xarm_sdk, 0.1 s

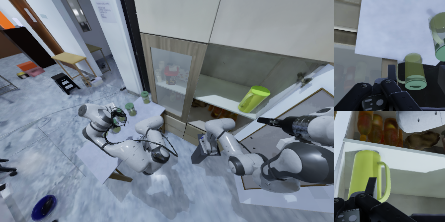R -164 -380 661, 62 -16 -76, 26 97 0, 89. L 60 542 417, 54 -17 -82, 29 96 0, 52. Camera -454 136 1104, 63 2 -78, 2 -100 -1
right.set_servo_cartesian([-163.6, -379.7, 660.9, 179.9, 40.2, 165.1])
right.set_gripper_position(850)
left.set_servo_cartesian([59.5, 541.8, 417.0, -179.7, 34.8, 163.2])
left.set_gripper_position(498)

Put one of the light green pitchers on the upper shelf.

right.set_servo_cartesian([-163.8, -379.7, 660.9, 180.0, 40.2, 165.2])
left.set_servo_cartesian([39.8, 640.4, 355.0, -180.4, 37.3, 169.2])
left.set_gripper_position(499)
